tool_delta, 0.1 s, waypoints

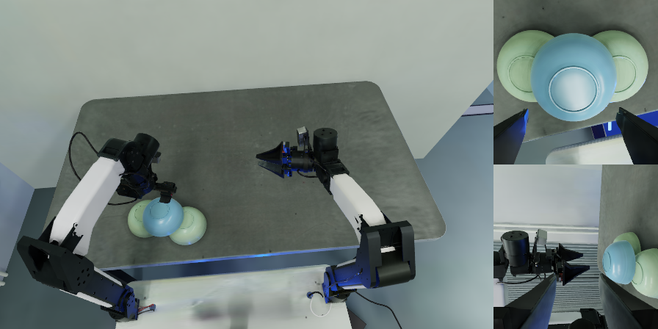R 35 683 457, -98 16 14, 16 99 3, 34. L -279 761 376, 0 100 4, 99 0 -17, 74. Camera 948, -1 84 54, 100 1 0

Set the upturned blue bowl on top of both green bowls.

R500500499500498500499 L497499495499499501502
